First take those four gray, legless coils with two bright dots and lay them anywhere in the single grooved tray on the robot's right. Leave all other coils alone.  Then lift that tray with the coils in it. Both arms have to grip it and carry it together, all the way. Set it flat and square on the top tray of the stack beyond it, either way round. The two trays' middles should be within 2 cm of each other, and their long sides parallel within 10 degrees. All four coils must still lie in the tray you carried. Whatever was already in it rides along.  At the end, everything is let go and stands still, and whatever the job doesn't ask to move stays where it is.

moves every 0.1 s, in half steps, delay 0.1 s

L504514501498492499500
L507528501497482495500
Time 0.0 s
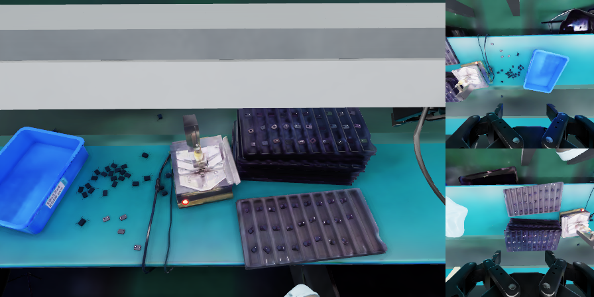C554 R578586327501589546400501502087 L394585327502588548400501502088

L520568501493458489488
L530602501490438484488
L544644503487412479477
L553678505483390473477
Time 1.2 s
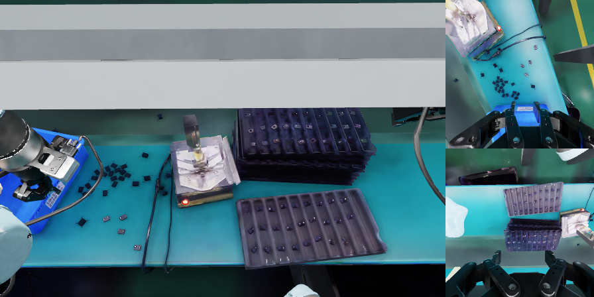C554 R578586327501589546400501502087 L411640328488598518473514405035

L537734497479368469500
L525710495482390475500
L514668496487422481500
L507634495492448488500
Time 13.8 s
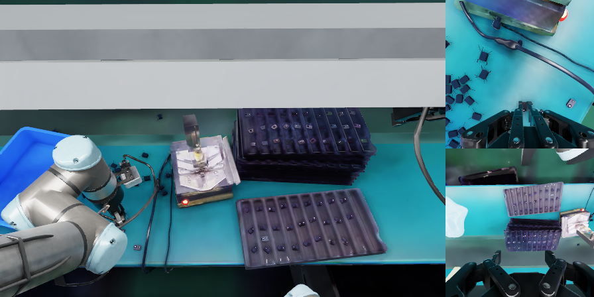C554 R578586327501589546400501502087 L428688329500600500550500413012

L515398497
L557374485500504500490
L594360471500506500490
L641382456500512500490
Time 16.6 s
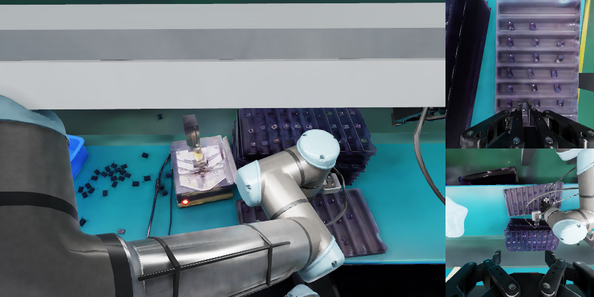C554 R578586327501589546400501502087 L543683327500600500512500401012

L500506497
L500504497
hold
hold
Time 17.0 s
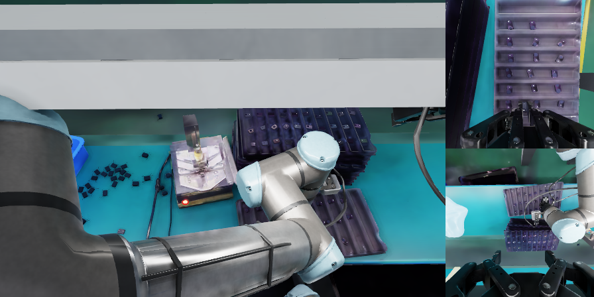C554 R578586327501589546400501502087 L543684327500600500511500401012

hold
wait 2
L502498501500500500517
L502498501500500500517
L500482500500500500517
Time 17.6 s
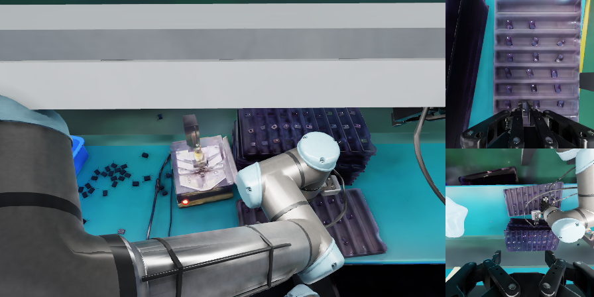C554 R578586327501589546400501502087 L543684327500600500511500401012

L500466500500500500517
L483426499500500500509
L466390498
L411382488500504500500
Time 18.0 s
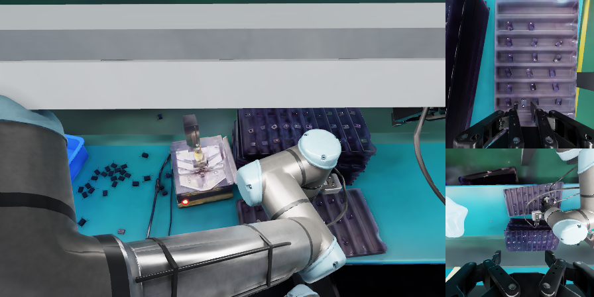C554 R578586327501589546400501502087 L542679326499600500511500401029

L361386483
L313418475500508500500
L283446471500510500500
L264468468500512500500
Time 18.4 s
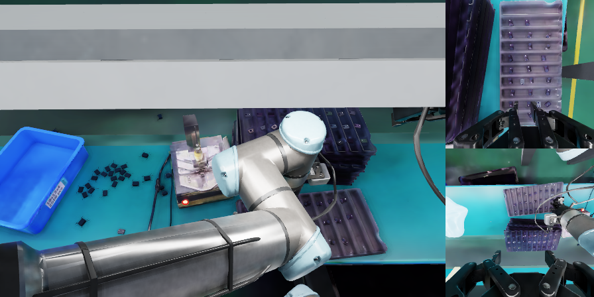C554 R578586327501589546400501502087 L525667324499600500509500400029

L257482467501514498500
L253490466501514498500
L250494467501516498500
L250498469500516500500
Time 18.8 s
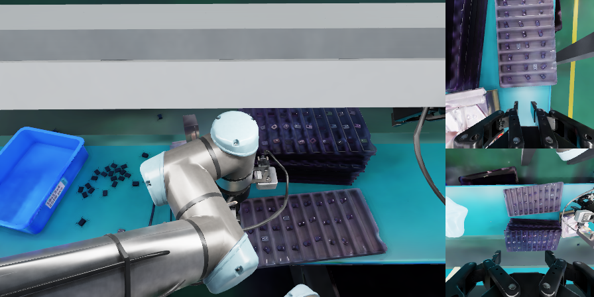C554 R578586327501589546400501502087 L496664321500600500503500400029

L249500474500516500500
L250502482500516500500
L249504489500516500500
L250520498500516500500
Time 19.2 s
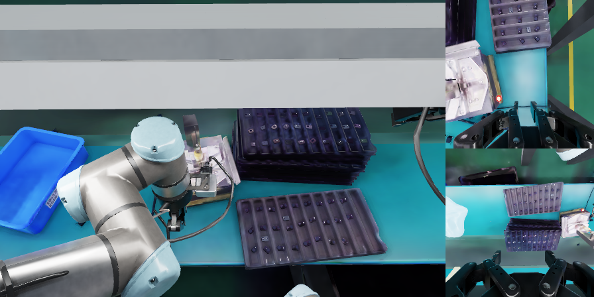C554 R578586327501589546400501502087 L466664318500600500496500400029

L253534503500514500500
L290568505500512500500
L329598506500512500500
L384606502500508500500
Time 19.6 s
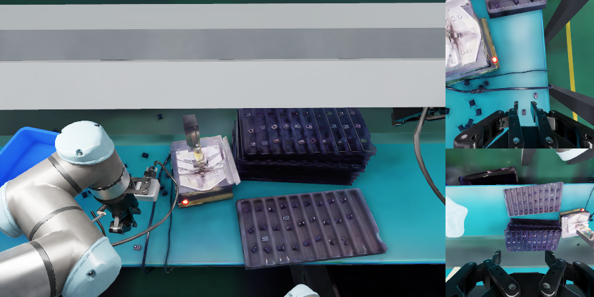C554 R578586327501589546400501502087 L438669319500600500490500400029

L426606501500506500500
L459586500
L477568499
L488544498
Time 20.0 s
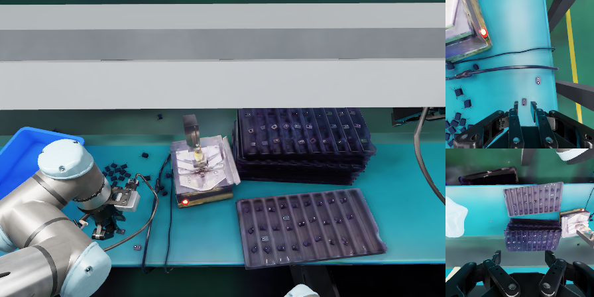C554 R578586327501589546400501502087 L430681319500600500488500401029

L494528501
L497514500
L497508500
L497504500
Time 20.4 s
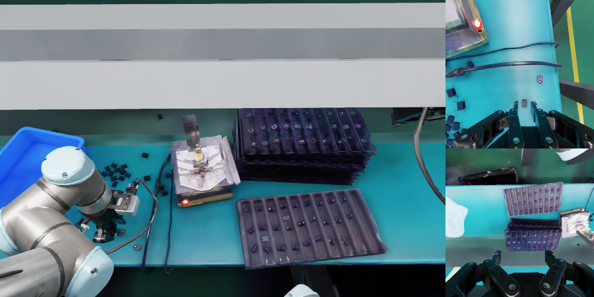C554 R578586327501589546400501502087 L429684319500600500488500401029

hold
hold
hold
hold
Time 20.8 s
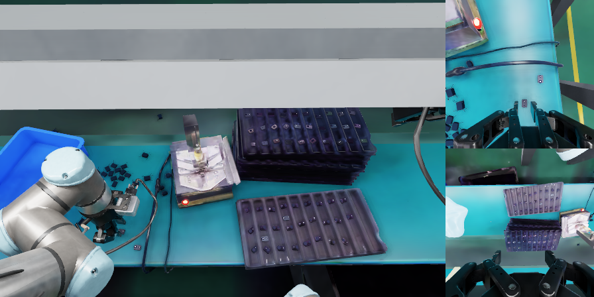C554 R578586327501589546400501502087 L429685319500600500488500401029

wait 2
L501508498
L503518497
L503522497
L503524497
L504520498
L503514500
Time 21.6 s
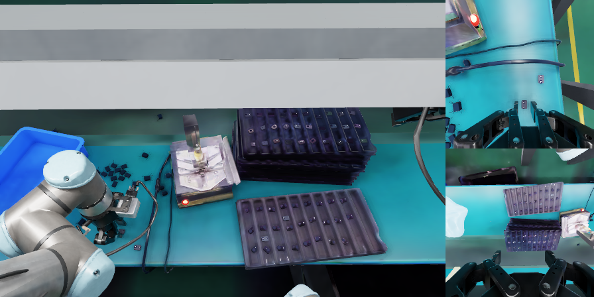C554 R578586327501589546400501502087 L429687319500600500488500401029

L503510500
L503506500
hold
hold
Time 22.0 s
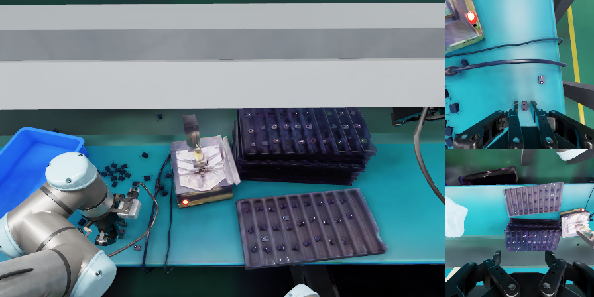C554 R578586327501589546400501502087 L429688319500600500488500401029

hold
hold
L500500500500498500471
L500498500500498500471
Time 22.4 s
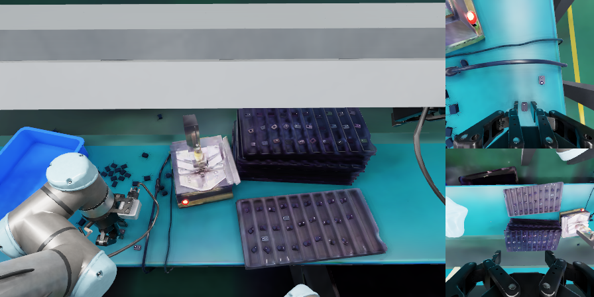C554 R578586327501589546400501502087 L429689319500600500488500401029

L500498500500498500471
hold
L500498500500500500485
L498500499498500499495
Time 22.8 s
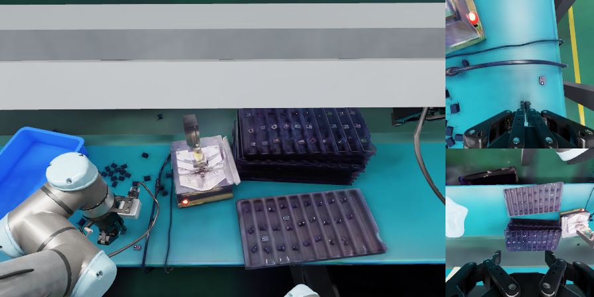C554 R578586327501589546400501502087 L429688319500600500489500401003

hold
hold
L498500499500500500529
L498500499500500500529
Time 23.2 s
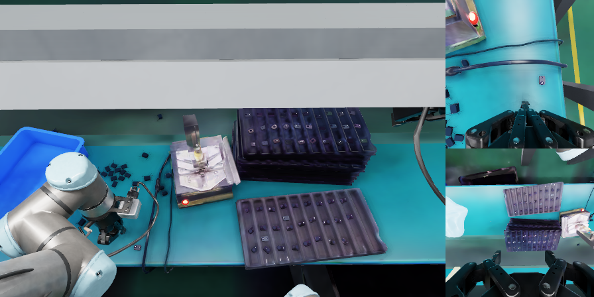C554 R578586327501589546400501502087 L429688319500600500489500401000

L498494499500500500529
L498486499500500500529
L500480500500500500515
L502472501
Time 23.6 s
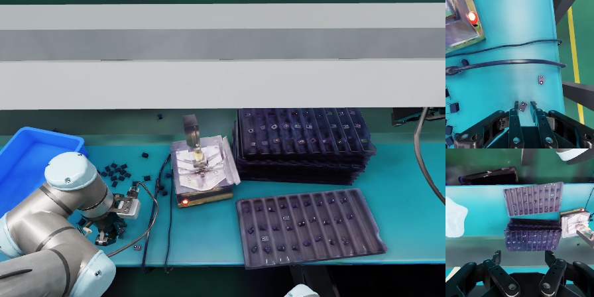C554 R578586327501589546400501502087 L429688319500600500489500401029

L503476503
L503482503
L503490503
L503494503
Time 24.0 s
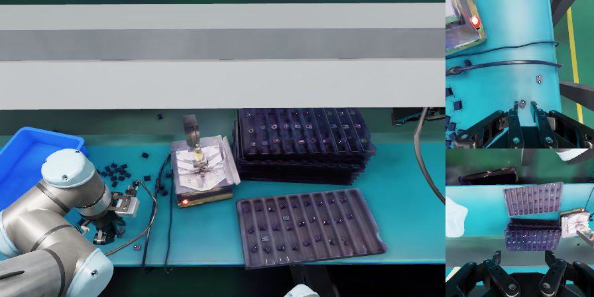C554 R578586327501589546400501502087 L429685318500600500489500401029

L502496504
L500498503
L500498503
hold
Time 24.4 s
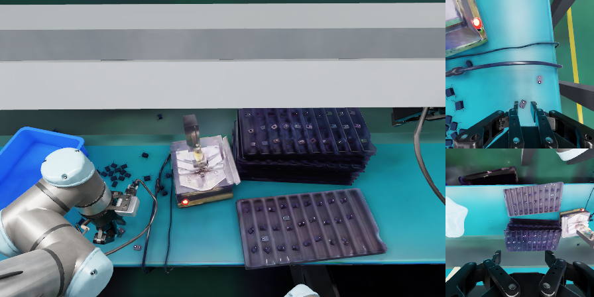C554 R578586327501589546400501502087 L429685319500600500489500401029

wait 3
L500504500500520500500
L500506500500540500500
L499508502500558500500
L499510502500570500500
L497514500499556502500
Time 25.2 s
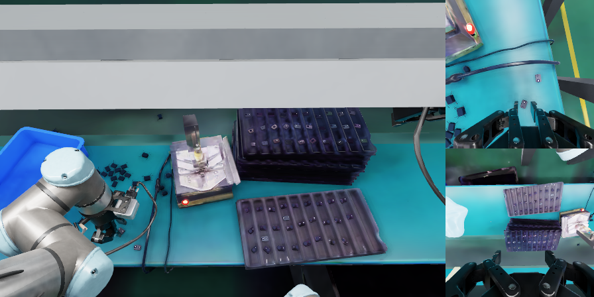C554 R578586327501589546400501502087 L429685319500600500472500404029

L498518499499540502500
L498522499499524502500
L498524499500512500500
L498520496
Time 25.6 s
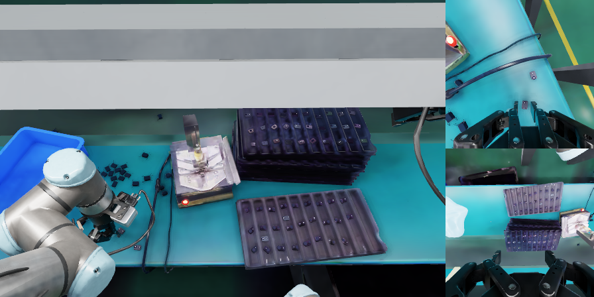C554 R578586327501589546400501502087 L429687320500600500457500410029

L498516496
L498510496
L498508496
L500506497
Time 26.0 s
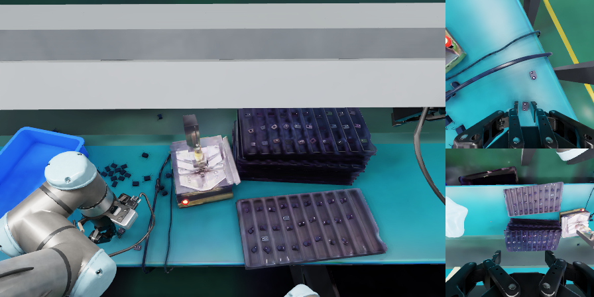C554 R578586327501589546400501502087 L429688320500600501456501410029

L500504497
hold
hold
hold
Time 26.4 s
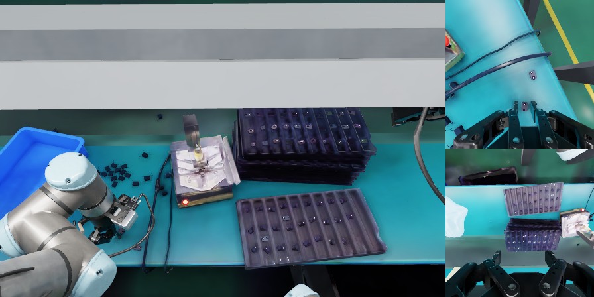C554 R578586327501589546400501502087 L429689319500600500456500410029

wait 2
L500500500500500500471
L500498500500500500471
L499498502500500500471
hold
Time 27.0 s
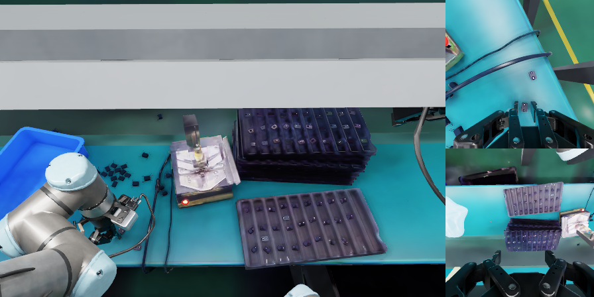C554 R578586327501589546400501502087 L429689319500600500456500410016

L499498502500500500485
L499498502500500500488
L500498503500500500488
L500484503500500500488
L502470501
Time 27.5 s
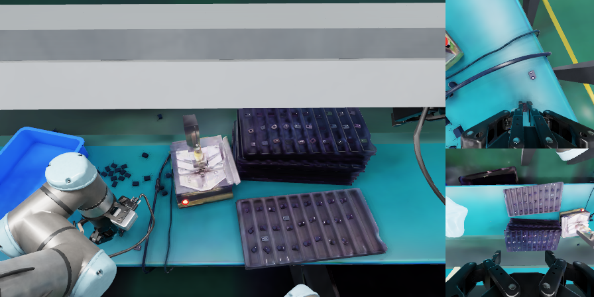C554 R578586327501589546400501502087 L429689319500600500456500410012

L508430499
L515394497500498500490
L559370494500492500490
L599356491500488500490
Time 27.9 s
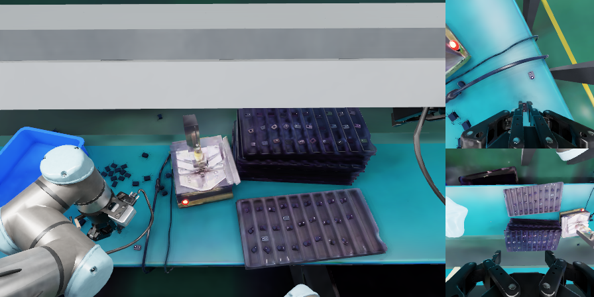C554 R578586327501589546400501502087 L430682319500600500456500410012

L648384488500482500490
L686414485500478500490
L713446487500472500490
L731470491500468500490
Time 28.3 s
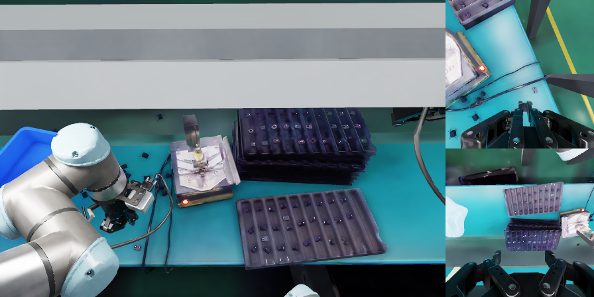C554 R578586327501589546400501502087 L445667319500600500462500407012

L739486500500464500490
L744496507500462500490
L744502515500460500490
L745506521500460500490
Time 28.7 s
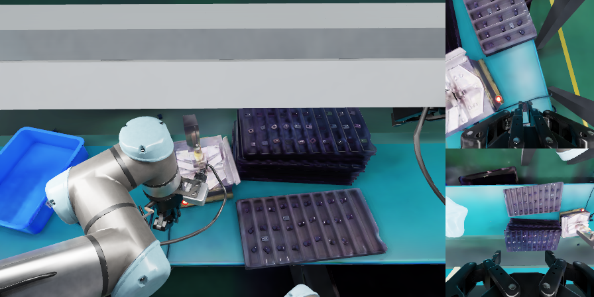C554 R578586327501589546400501502087 L477664319500600500478500402012

L745508527500460500490
L744508528500460500490
L740524530499462502490
L737540530499464502490
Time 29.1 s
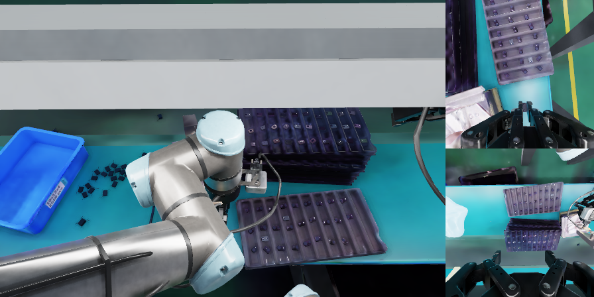C554 R578586327501589546400501502087 L502664322500600500492500400012

L700570525499470502490
L665598520500474500490
L613604511500480500490
L573602506500486500490
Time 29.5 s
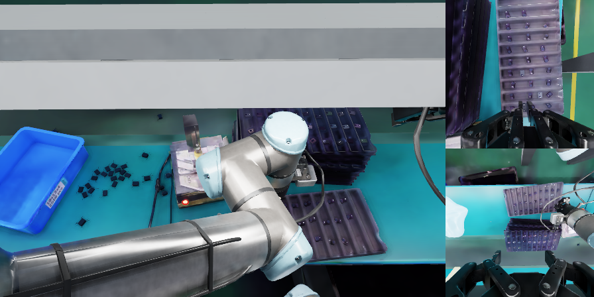C554 R578586327501589546400501502087 L529673326500600500507500400012

L543584502500490500490
L521568499
L511546499
L507530498
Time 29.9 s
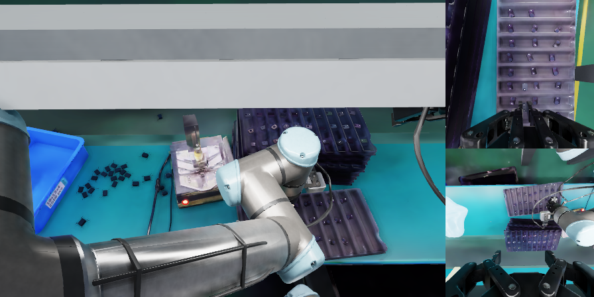C554 R578586327501589546400501502087 L534682327500600500511500401012

L503520497
L501512496
L500510497
L498506496
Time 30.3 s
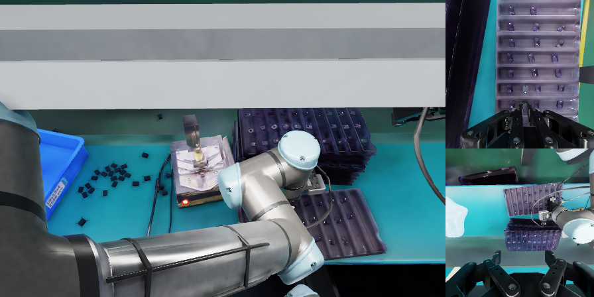C554 R578586327501589546400501502087 L534684327500600500512500401012

L500504497
hold
hold
hold
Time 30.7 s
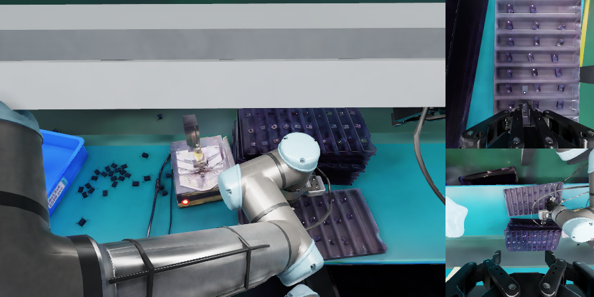C554 R578586327501589546400501502087 L534684326500600500511500401012

hold
L500498500500500500517
L500498500500500500517
L499482502500500500517
L499468502500500500517
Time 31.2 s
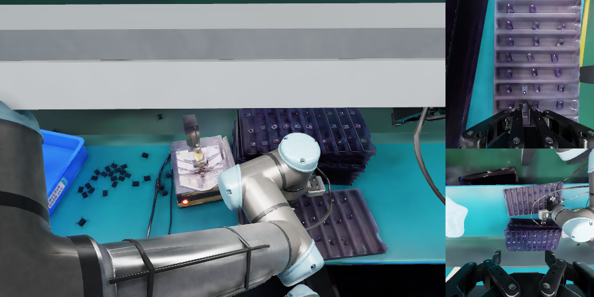C554 R578586327501589546400501502087 L534684326500600500511500401020

L483428499500502500509
L471394497
L418386489501504498500
L369386482501506498500
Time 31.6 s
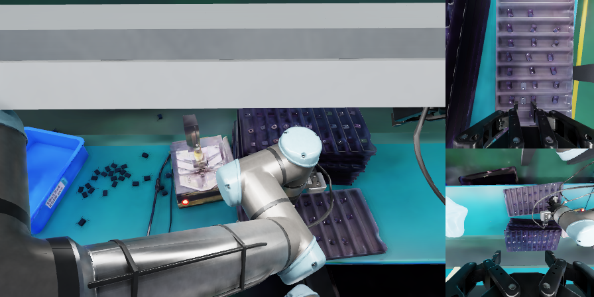C554 R578586327501589546400501502087 L532676326500600500511500401029

L322414477500508500500
L290442471500510500500
L271466469500512500500
L263482467500512500500
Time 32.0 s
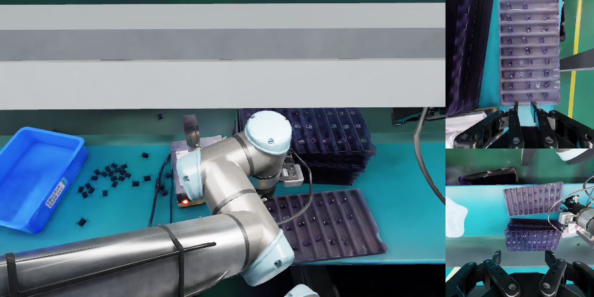C554 R578586327501589546400501502087 L510666323500600500507500400029

L259490464501514498500
L258494460501514498500
L259498456500514500500
L260500452500514500500
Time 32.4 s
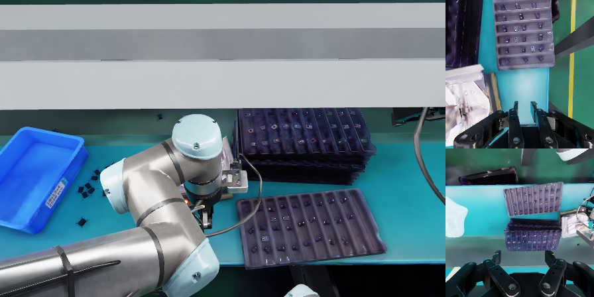C554 R578586327501589546400501502087 L482664318500600500501500400029

L266518444500514500500
L271536438500514500500
L314572445500512500500
L355604455500510500500
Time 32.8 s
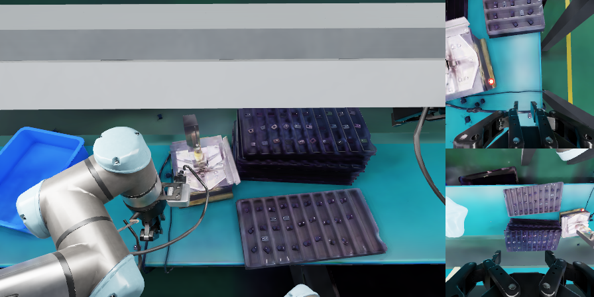C554 R578586327501589546400501502087 L454667312500600500495500400029

L408610470500508500500
L444606482500506500500
L469584490
L484566494
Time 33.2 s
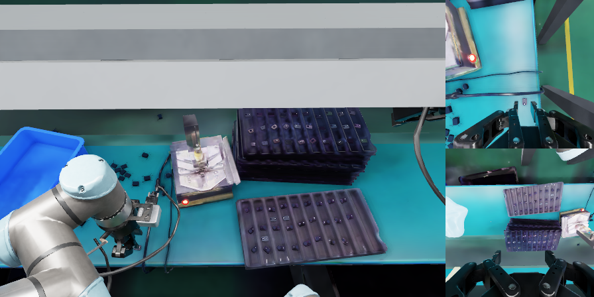C554 R578586327501589546400501502087 L443679309500600500492500400029

L491542498
L496526499
L497514500
L497508500
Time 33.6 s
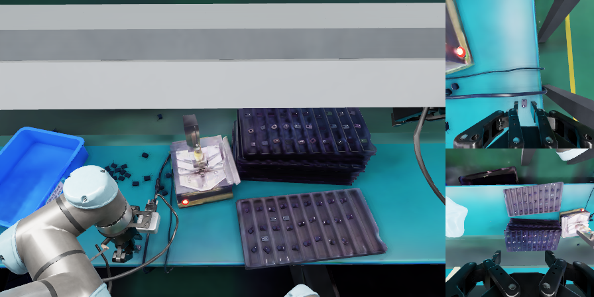C554 R578586327501589546400501502087 L442684308500600499491499400029

L497504500
hold
hold
hold
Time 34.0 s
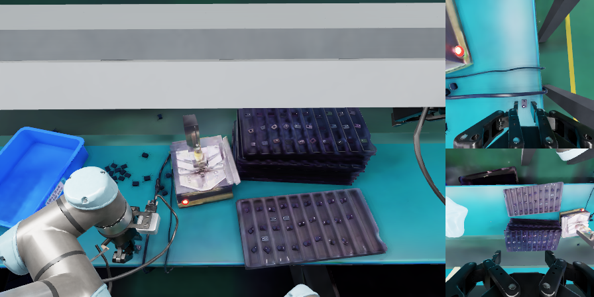C554 R578586327501589546400501502087 L442685308500600500492500400029

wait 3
L503508500
L504518498500502500500
L504522498
L503524497
L501520498
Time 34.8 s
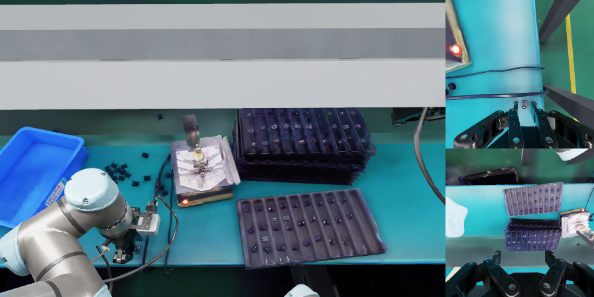C554 R578586327501589546400501502087 L442687308500600500491500400029

L501514498
L501510498
L501506498
hold
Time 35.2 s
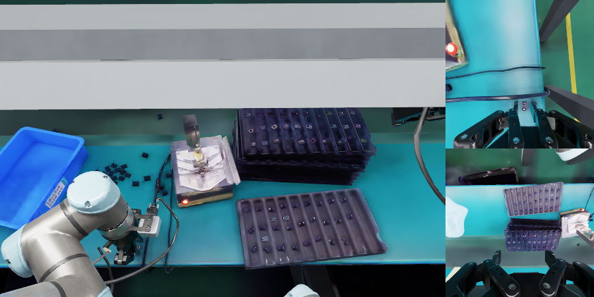C554 R578586327501589546400501502087 L442688308500600500491500400029

hold
hold
hold
L502500501500500500471
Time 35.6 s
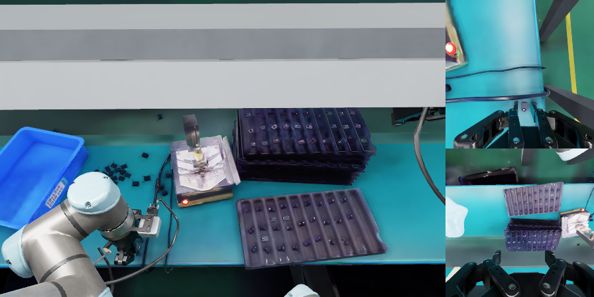C554 R578586327501589546400501502087 L442689308500600500491500400029

L502498501500500500471
L500498500500500500471
hold
L502498501500500500485
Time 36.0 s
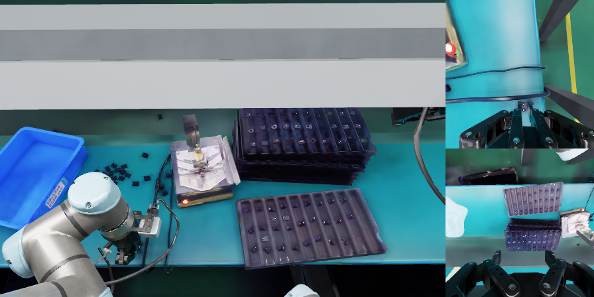C554 R578586327501589546400501502087 L442689308500600499491499400014

L502498501501500498488
L502498501501500498488
R503510500497500500500 L502484501501500498488
R506520502494498501500 L500470500
R515546504487498500491 L504434501500504500490
